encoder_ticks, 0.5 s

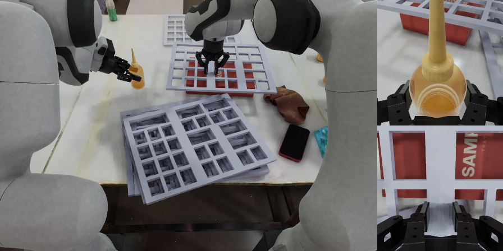R joints 20 37 -5 -92 4 129 -27, 668 -89 114, 1 0 -100, -6 -100 0, 27. L joints -5 41 16 -101 -80 115 89, 681 222 92, 25 -78 -58, -95 -31 1, 57. Camera -161 28 714, 66 -2 -75, -2 -100 1
2277,2465,1991,998,2088,3518,1738,27,1996,2512,2228,903,1138,3354,3057,57

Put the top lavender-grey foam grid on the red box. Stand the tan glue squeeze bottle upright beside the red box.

2267,2500,1990,1058,2091,3491,1738,8,1990,2530,2219,930,1122,3376,3037,34
